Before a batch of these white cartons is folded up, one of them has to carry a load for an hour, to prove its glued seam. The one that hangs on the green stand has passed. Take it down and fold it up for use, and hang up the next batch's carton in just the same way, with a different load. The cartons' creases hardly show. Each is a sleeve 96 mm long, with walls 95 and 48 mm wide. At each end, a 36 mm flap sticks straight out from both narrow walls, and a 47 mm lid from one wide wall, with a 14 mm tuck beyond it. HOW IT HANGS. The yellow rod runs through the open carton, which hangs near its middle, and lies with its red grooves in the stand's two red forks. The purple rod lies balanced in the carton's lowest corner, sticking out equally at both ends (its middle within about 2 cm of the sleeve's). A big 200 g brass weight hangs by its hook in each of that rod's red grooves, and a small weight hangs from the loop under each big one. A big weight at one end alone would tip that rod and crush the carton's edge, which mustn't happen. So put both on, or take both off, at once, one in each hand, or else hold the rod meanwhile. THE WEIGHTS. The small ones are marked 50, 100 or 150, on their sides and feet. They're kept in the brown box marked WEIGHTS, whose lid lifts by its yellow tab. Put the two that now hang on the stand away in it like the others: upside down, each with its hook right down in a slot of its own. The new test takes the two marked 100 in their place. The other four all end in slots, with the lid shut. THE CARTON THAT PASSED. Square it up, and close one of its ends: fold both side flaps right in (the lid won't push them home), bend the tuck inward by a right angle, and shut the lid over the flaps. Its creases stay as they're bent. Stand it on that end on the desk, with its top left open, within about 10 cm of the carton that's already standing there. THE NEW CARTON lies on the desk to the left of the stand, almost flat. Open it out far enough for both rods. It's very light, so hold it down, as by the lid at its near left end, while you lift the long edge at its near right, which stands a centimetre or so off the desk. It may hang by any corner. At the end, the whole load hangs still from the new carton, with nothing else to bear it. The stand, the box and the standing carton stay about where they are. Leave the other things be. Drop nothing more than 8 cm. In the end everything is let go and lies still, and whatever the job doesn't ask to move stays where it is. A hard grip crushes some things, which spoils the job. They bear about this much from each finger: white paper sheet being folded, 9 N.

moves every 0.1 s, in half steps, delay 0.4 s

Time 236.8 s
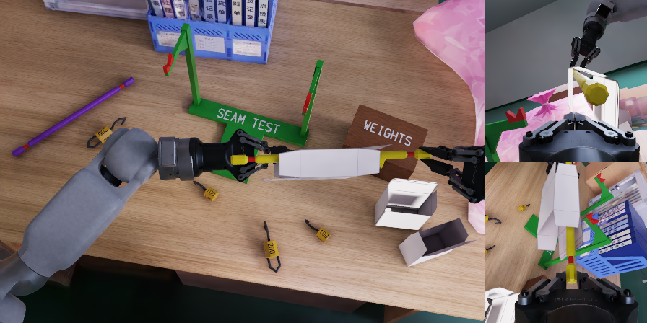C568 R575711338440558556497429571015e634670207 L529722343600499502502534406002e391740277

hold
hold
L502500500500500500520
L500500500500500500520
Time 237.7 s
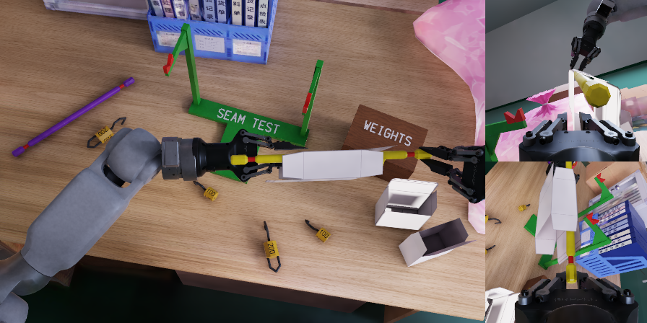C568 R575711338440558556497429571015e634670207 L530722344600499502502534406021e392741277

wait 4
L482502501e493502488
L438508503498500498500e476502465
L388514504e457500440
L362516504e448494427
L372512497e452490433
L414508495e467490454
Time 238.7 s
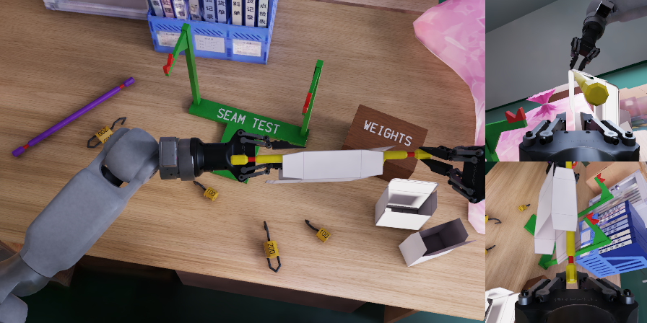C568 R575711338440558556497429571015e634670207 L525722343600499501502533406021e390741273

L464504498e487496481
L494500498
hold
hold
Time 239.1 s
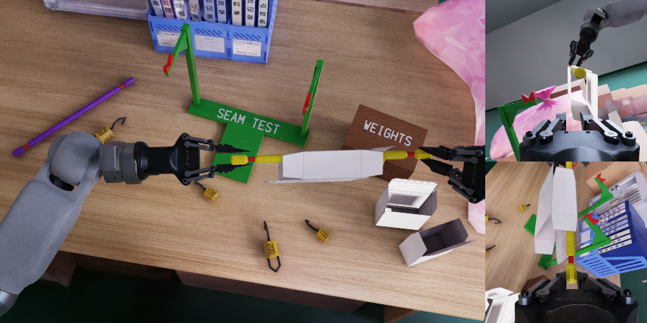C568 R575711338440558556497429571015e634670207 L501725343600499502503533406021e382740263

hold
L490508509500498504500e496496500
L466536536497492510500e492492500
L428576574493484520500e486484501
L386610605488476529500e480478503
L343630621482468535500e474470503
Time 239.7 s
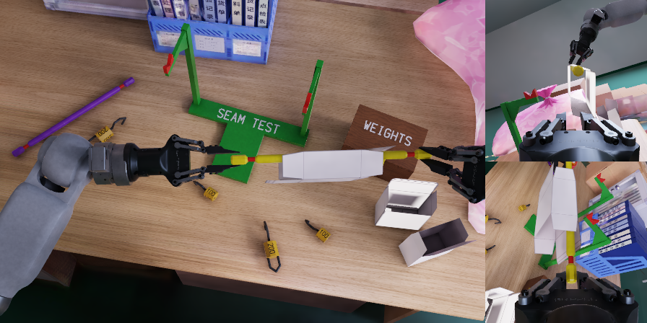C568 R575711338440558556497429571015e634670207 L500726343600499503503533406022e381739262

L303640623478464539500e472466506
L268640613474462540500e472464506
L241630595470458538500e472460506
L225614568470456536500e470458504
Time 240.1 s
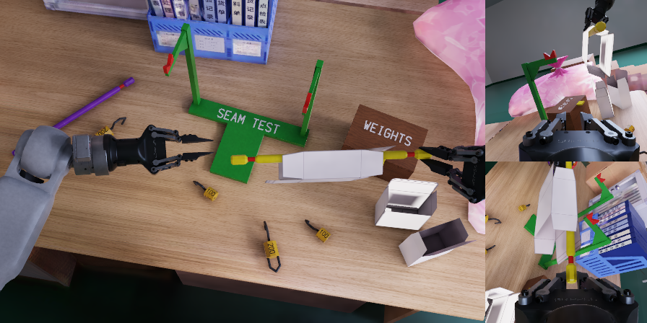C568 R575711338440558556497429571015e634670207 L479746362597519517511527404022e377735262

L226596538470456532500e472460502
L242576511469458526500e476462501
L271558491473462520500e480466501
L310540479477468515500e484472501
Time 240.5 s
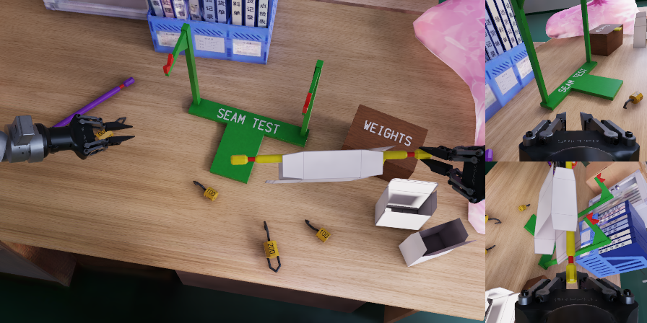C568 R575711338440558556497429571015e634670207 L428773380580550534532514406021e372727263

L360524476483476511500e488478501
L419510485490484505500e492486498
L468504494496494502500e496494498
L492502498
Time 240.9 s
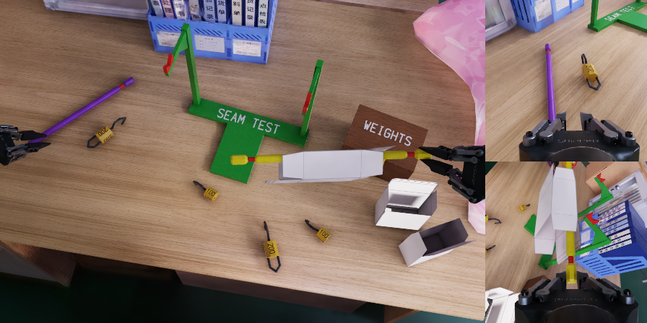C568 R575711338440558556497429571015e634670207 L381786378560569541554503416021e368721263

hold
hold
hold
hold
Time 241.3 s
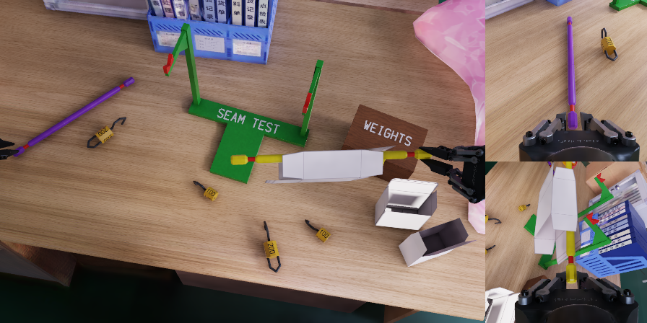C568 R575711338440558556497429571015e634670207 L371788377555572542559501419021e366718263

R488500503
R476500503500504500490
R466500504
R462500502500502500490
R466498506
R464498504500502500490
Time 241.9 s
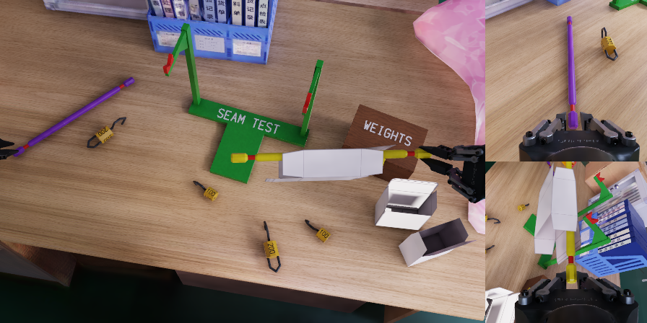C568 R574711338442558557499429571015e634669208 L371787377555572542559501419021e366718264

R464496504
R462498502500502500490
R464498504
R462498504502502500490
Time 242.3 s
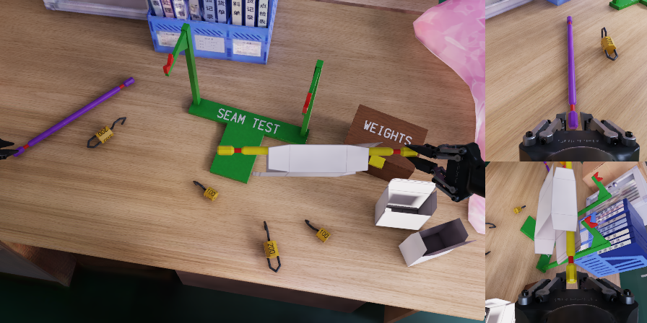C568 R568712339443558558501430571015e634668209 L371787377555572542559501419021e366718264

R464498506502504500490
R462500502
R462500502500502500490
R464500502
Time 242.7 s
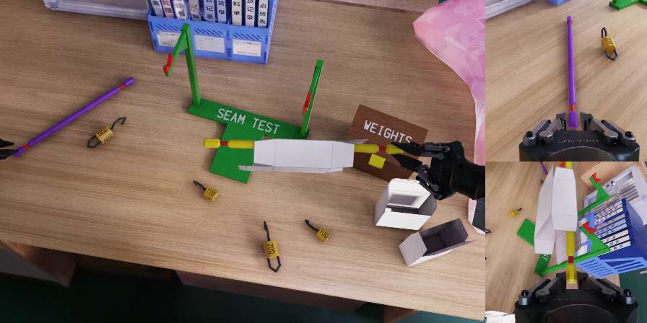C568 R562711341445557560504429571015e634667211 L371787377555572542559501419021e366718264

R464500502500502500490
R464500504
R462500502500502498490
R464500502498502498490
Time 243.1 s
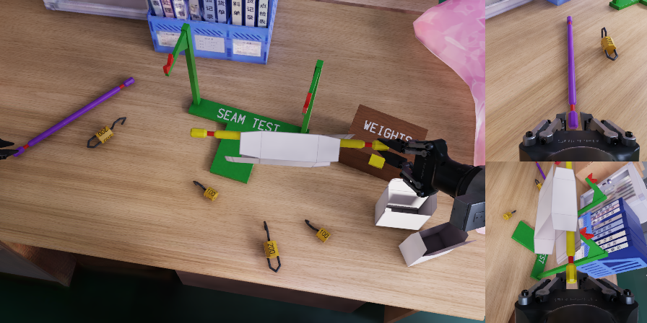C568 R556711342446557562506429570015e633665214 L371787377555572542559501419022e366718264

R462498502500502500490
R466498504
R464502502500502500490
R464502504
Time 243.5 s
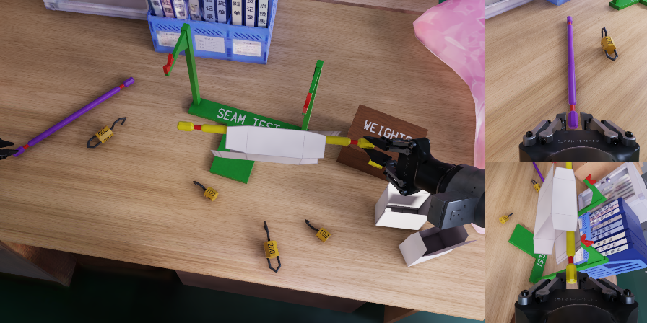C568 R550711343448558563507430571015e633663217 L371787377555572542559501419022e366718264

R462500502500502500490
R466500502
R464500502500502500490
R466500504500504500490
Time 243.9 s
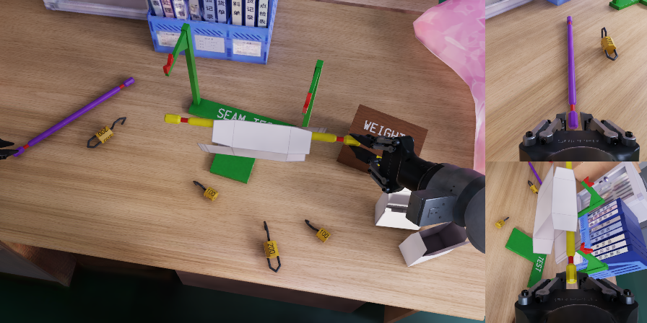C568 R544711344450557565510429570015e632661222 L371787377555572542559501419022e366718264

R464502500
R464502500500502498490
R464502502
R462500502500502500490
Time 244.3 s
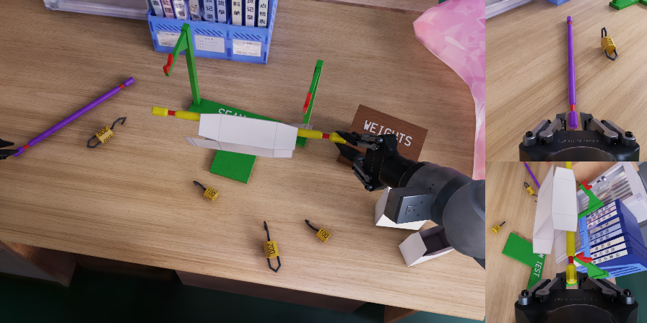C568 R538710345452557567513429570015e631659226 L371787377555572542559501419022e366718264

R468500508500504500490
R469500512500504500490
R476500509
R491500515500502500490e487476519
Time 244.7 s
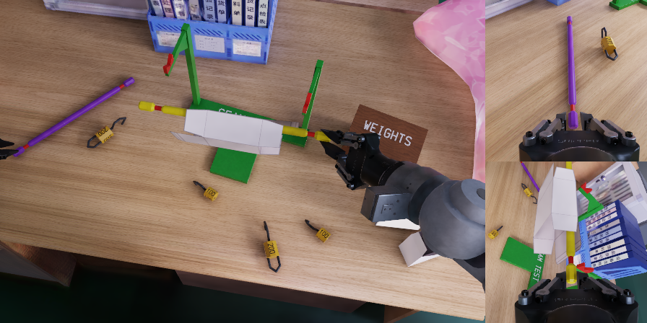C568 R533710346454557568514429569015e629656232 L371787377555572542559501419022e366718264

R503500526e487474517
R510498531502504498490
R510498530500506498490
R508500528
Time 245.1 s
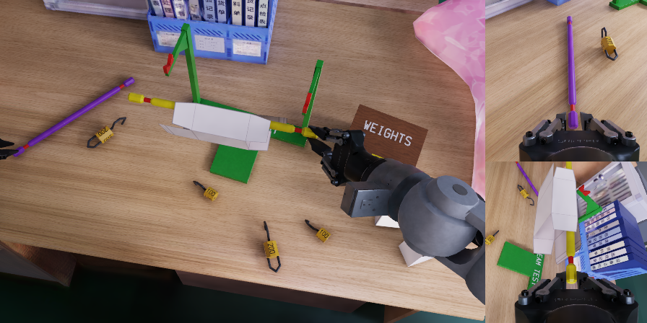C568 R528711348456558569517430569015e627654237 L371787377555572542559501419022e366718264

R506498528500504500490
R508500528e487480515
R505500526502504500490e485476515
R509498526
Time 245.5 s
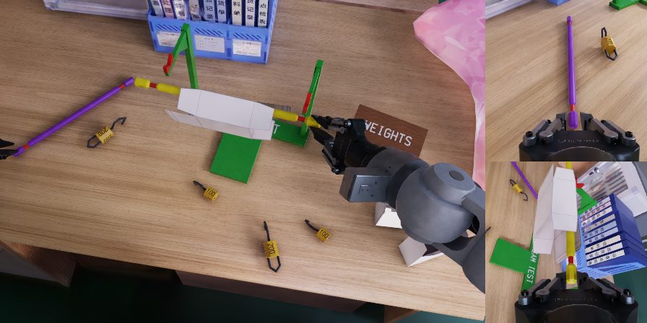C568 R531710354458558570518430569015e625651240 L371787377555572542559501419022e366718264

R505498520500504498490
R505502518
R501504516
R503504516500502500490
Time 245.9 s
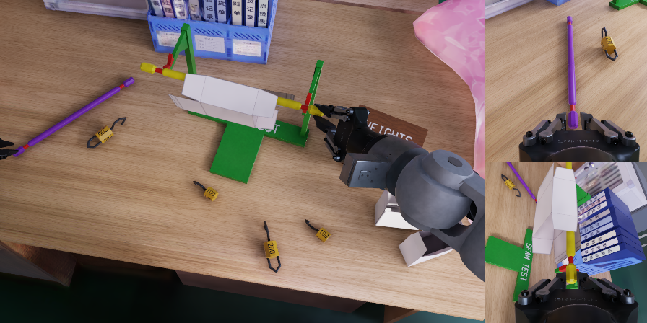C568 R532711359460557572520429568015e623648242 L371787377555572542559501419022e366718264

R503506514e488482509
R501506512e486478507
R500506508
R500506504
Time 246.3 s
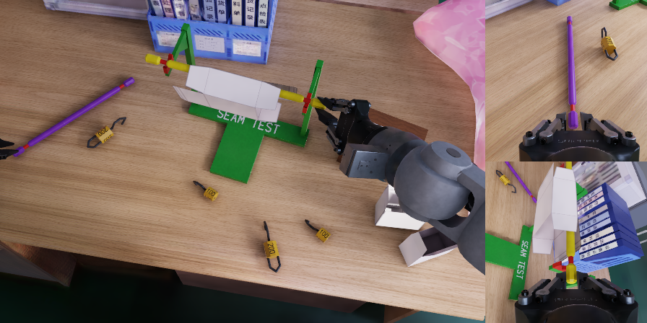C568 R533711362462558572521430568015e622647244 L371787377555572542559501419022e366718264

R498508502
R498510500
R498512500
R498512500e492488504
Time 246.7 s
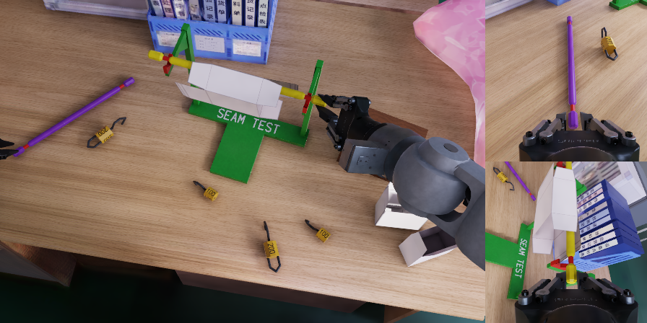C568 R534712364462558572522430568015e621645246 L371787377555572542559501419022e366718264

R496512500e490486505
R498510500
R496508500
R496510500
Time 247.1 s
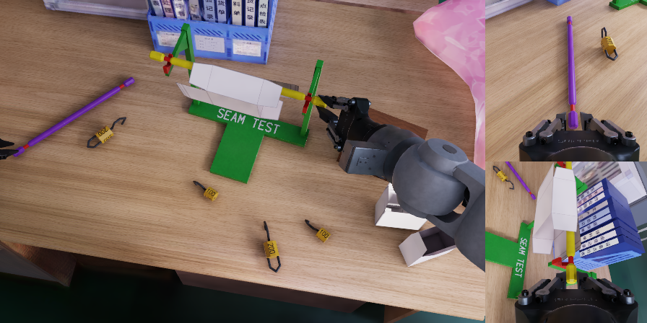C568 R534714364462558572522430568015e620645246 L371787377555572542559501419022e366718264

R496512500
R496508498
R496504498
R496502500
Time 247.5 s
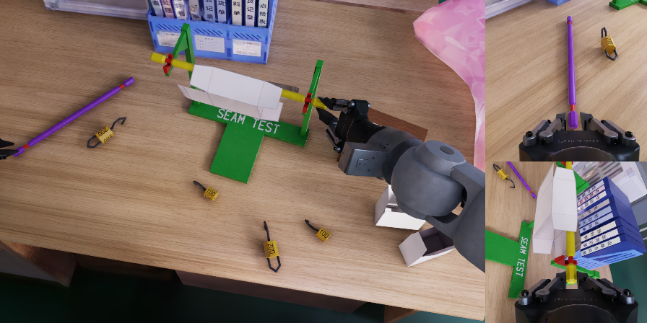C568 R534716364462558572522430568015e620644246 L371787377555572542559501419022e366718264

R496502500
R496502498
hold
hold
R500502500500502500530
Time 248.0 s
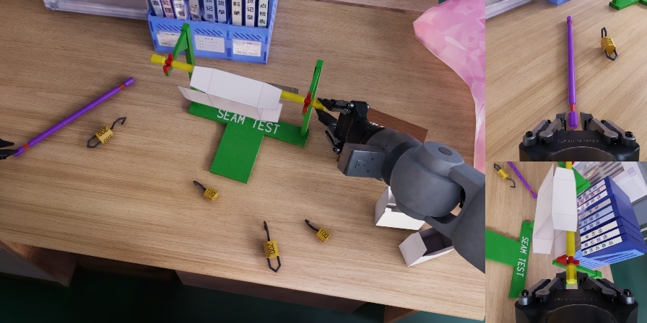C568 R534717364462558572522430568015e620645247 L371787377555572542559501419022e366718264

R500502500500502500530
R498502498500500500525
R498500498500500500508
hold
hold
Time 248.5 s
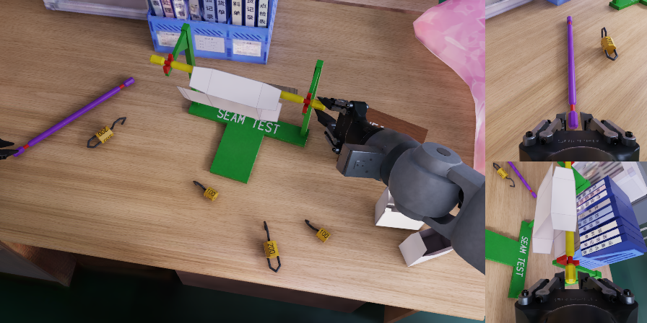C568 R534717364463558573522429567036e620644247 L371787377555572542559501419022e366718264

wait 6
L500510500e502506498
L500530500500498500500e508512502
L504538500e508516502
L504524498e506510500
L500504500
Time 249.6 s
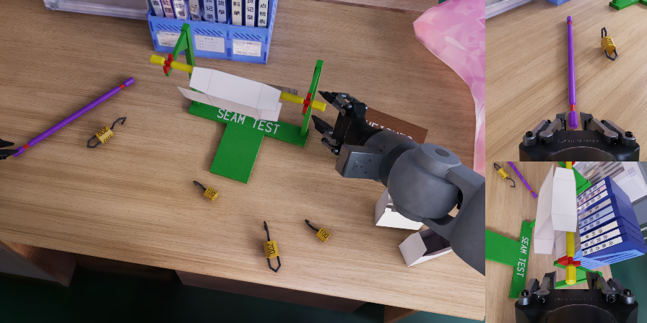C568 R534717364463558573522429567043e619645247 L370788377555572542559502419022e367719264

hold
hold
hold
L500500500500500500478
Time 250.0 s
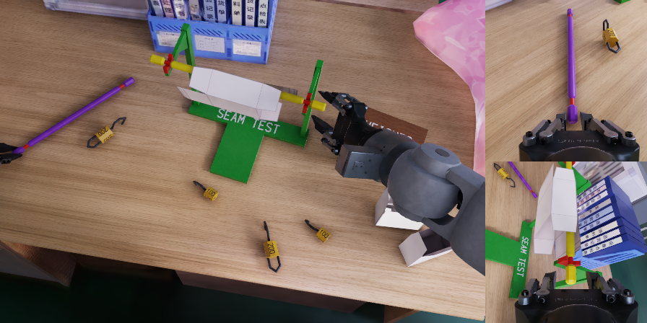C568 R534717364463558573522429567043e619645247 L371793376555572542560501420022e368720264

L500500500500500500478
L500500500500500500486
L500500500500500500486
L500500500500500500486
hold
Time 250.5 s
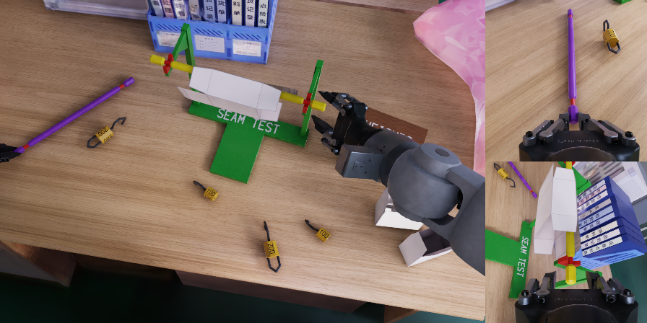C568 R534717364463558573522429567043e619645247 L371792377555572542560501420015e368720264

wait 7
L506488508506504500490e500502496
L521452523522514503490e499504490
L540402538540526508490e497506480
L553356543557536513490e497508474
L556322539569542518490e496508472
L553310521573544522490e494506470
L546314503572540528490e494506470
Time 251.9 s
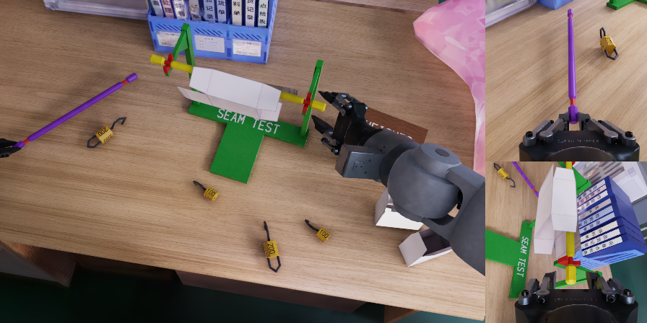C568 R534717364463558573522429567043e619645247 L374783381557567547551515416015e367721262

L537336488562534529490e496506472
L531370480550526525490e497504480
L519422485531514516490e497502486
L512470493510506505490e500502494
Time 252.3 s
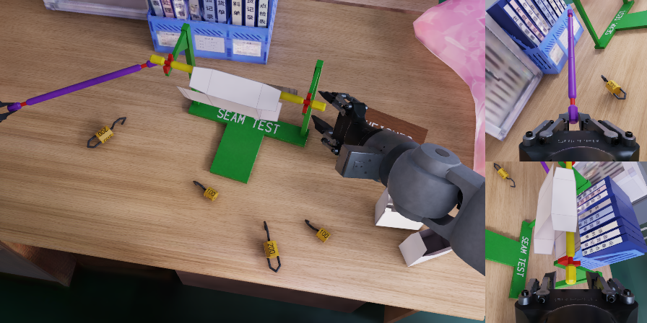C568 R534717364463558573522429567043e619645247 L384745386564550559520563425015e366722257

L506496498
hold
hold
hold
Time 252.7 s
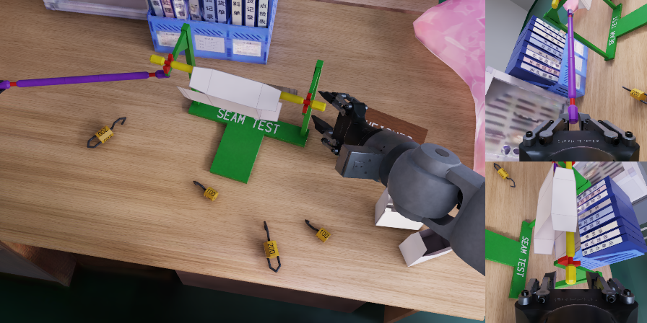C568 R534717364463558573522429567043e619645247 L388727383565544562502580441015e366722253

L512498505500502500490
L523498511500506500490
L527498513502508500490e480464503
L525500513502508500490e478458501
L525508509498508500490
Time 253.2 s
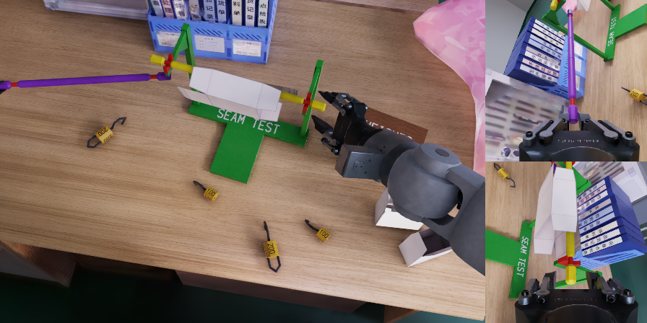C568 R534717364463558573522429567043e619645247 L389727383566544561502580440015e365721254

L516506507
L517500509500504500490
L523498511500506500490
L527498513500508500490e491470515
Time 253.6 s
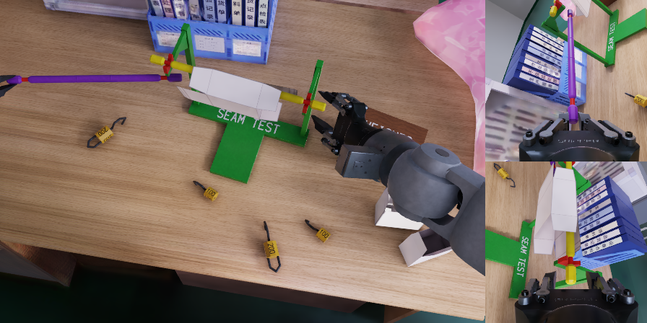C568 R534717364463558573522429567043e619645247 L395727386569544557498581441015e363716255

L525498513500508500490e491470517
L523502513500506500490
L517500509
L517500509500504500490
